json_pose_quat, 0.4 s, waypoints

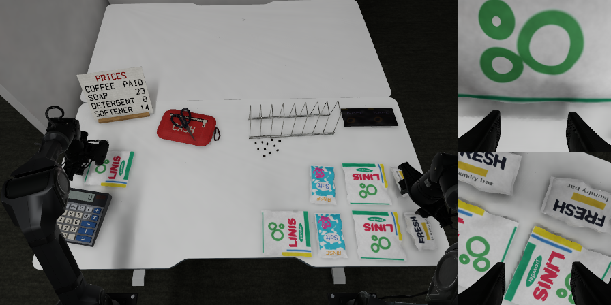R 258 -471 143, 7 -21 -98, -94 -33 0, 51. L 430 493 24, 1 26 -97, -100 6 0, 52. Camera 14 -7 861, 48 2 -88, 0 -100 -2
{"right": {"position": [0.258, -0.471, 0.143], "rotation": [0.065, 0.812, -0.573, 0.089], "gripper": 0.051}, "left": {"position": [0.430, 0.493, 0.024], "rotation": [0.093, -0.681, 0.721, 0.090], "gripper": 0.052}}

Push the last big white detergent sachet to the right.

{"right": {"position": [0.258, -0.470, 0.143], "rotation": [0.065, 0.812, -0.573, 0.090], "gripper": 0.052}, "left": {"position": [0.430, 0.479, 0.013], "rotation": [0.101, -0.677, 0.723, 0.093]}}
